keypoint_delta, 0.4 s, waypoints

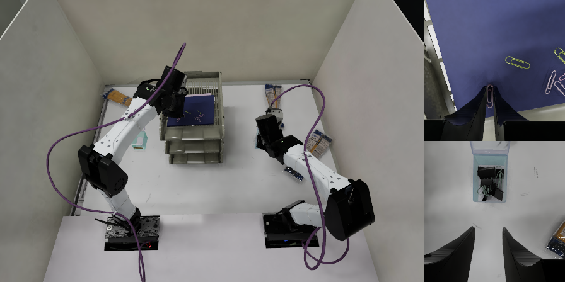R 212 827 481, 12 69 72, 99 -1 -15, 29. L -136 725 542, 11 82 56, 98 -1 -18, 7. Camera 968, -1 86 50, 100 1 0

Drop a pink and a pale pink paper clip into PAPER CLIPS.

R500500500504500500495500501 L499489498493503498502502496
